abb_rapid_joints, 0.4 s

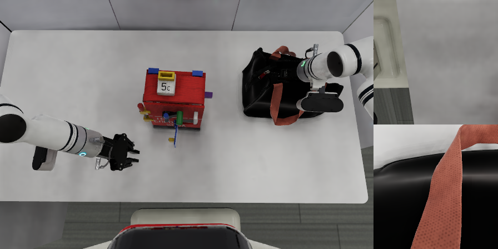R joints 50 82 -127 -49 68 58 -158, 497 -318 100, 33 -1 -95, 5 100 0, 10. L joints -47 -57 152 103 -112 -42 -123, 249 128 164, -6 -47 -88, 100 -6 -4, 16. Camera 147 -11 866, 25 0 -97, -1 -100 0
T_ROB_R: MoveAbsJ [49.6,82.4,-126.8,-48.7,68.3,57.6,-157.9], vmax, fine, tool0;
T_ROB_R: g_MoveTo 9.8;
T_ROB_L: MoveAbsJ [-47.4,-57.2,151.9,103.2,-111.8,-42.0,-123.2], vmax, fine, tool0;
T_ROB_L: g_MoveTo 15.7;

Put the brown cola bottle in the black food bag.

T_ROB_R: MoveAbsJ [50.0,83.9,-126.7,-45.9,68.5,56.3,-159.4], vmax, fine, tool0;
T_ROB_R: g_MoveTo 0.0;
T_ROB_L: g_MoveTo 15.5;
